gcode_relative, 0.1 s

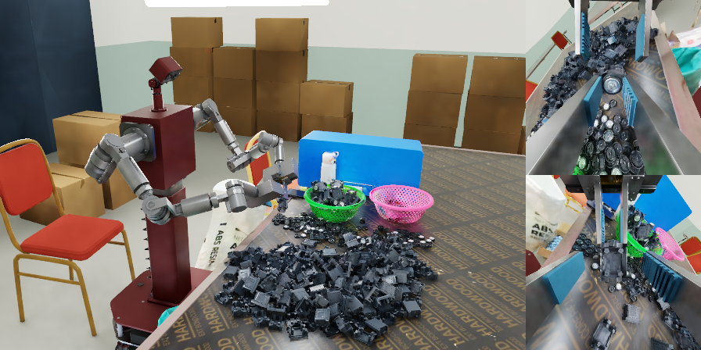R 521 -38 154, 24 84 -48, 87 3 49, 66. L 522 17 144, 32 -81 -48, -87 -5 -48, 23. Camera 1034 -1616 863, -32 88 -34, 94 34 0

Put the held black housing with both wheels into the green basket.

T1 G91 G1 X1.1 Y-0.9 Z0.6
T2 G91 G1 X2.5 Y3.2 Z3.9 A0.0 B0.2 C-0.1 S0.0
